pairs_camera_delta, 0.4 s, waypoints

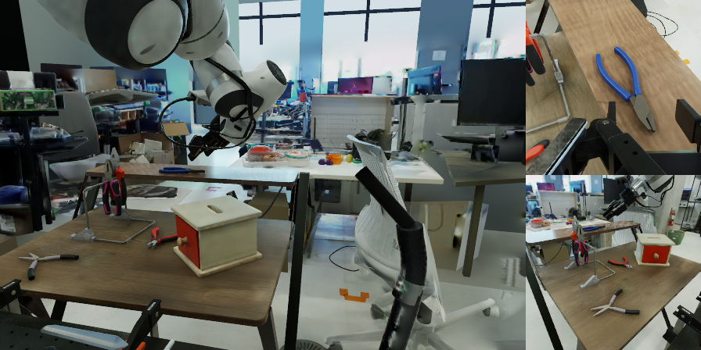R -179 -58 983, -62 49 62, 58 -24 77, 59. Camera 373, 0 -97 -25

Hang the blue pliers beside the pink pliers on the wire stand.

position x=+5 y=+6 z=+4 rotation rx=-2.1 ry=+1.1 rz=+2.4 grip=-1
